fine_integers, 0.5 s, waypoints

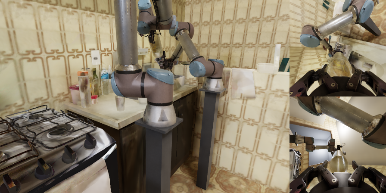R 420 -282 465, -30 76 58, 21 -54 82, 88. L 372 -100 598, 30 -76 -58, -22 53 -82, 84. Camera -404 1016 546, 59 -76 -28, -79 -61 0
42020,-28216,46514,2428,-12852,-24885,8759,37199,-10024,59811,-5076,26039,-13537,8375

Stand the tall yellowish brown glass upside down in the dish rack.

39897,-22614,50336,2434,-12868,-24887,8760,37196,-10030,59804,-5077,26039,-13527,4378
